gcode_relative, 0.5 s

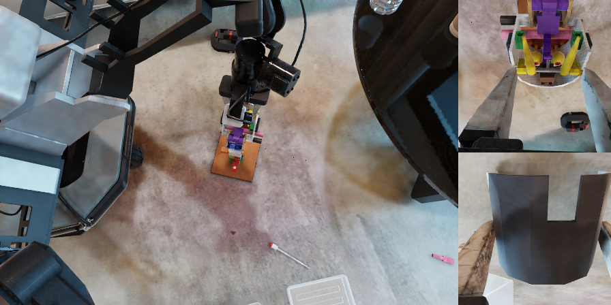R 75 -569 35, 7 9 -99, -80 59 -1, 88. L 328 48 309, -1 -9 -100, -97 25 -1, 61. Camera 298 -308 987, 0 33 -94, 100 0 0

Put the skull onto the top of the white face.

T1 G91 G1 X10.4 Y27.4 Z37.2 A2.0 B0.3 C0.9 S46.1
T2 G91 G1 X0.0 Y0.0 Z0.0 A0.0 B0.0 C0.0 S59.8
